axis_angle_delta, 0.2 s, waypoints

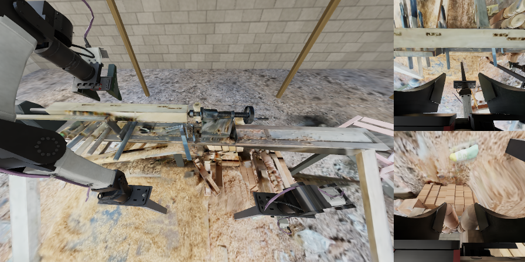R 78 -549 -494, 1 0 -100, 0 100 0, 74. L 279 378 323, 50 0 -86, 2 -100 2, 87. Camera -91 1 564, 65 5 -76, 6 -100 -2

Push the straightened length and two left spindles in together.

right position: 1.4 -0.4 0.3; rotation: 0.03 -1.00 0.02 3.4; gripper: 7.4
left position: 0.0 0.0 0.0
